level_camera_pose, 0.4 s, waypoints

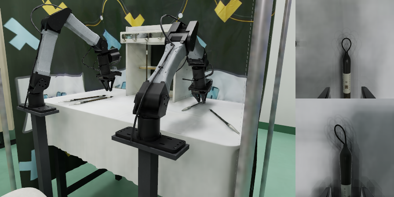R 282 222 1034, 24 91 33, 81 0 -59, 24. L -221 182 1149, 12 98 16, 82 -1 -57, 25. Camera 237, 0 20 98, 100 -1 0
R571556508524591533581500441024 L445545537512598516582499443025

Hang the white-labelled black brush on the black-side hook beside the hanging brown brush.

R571557509524591533580501440024 L445546537512598516582499443024
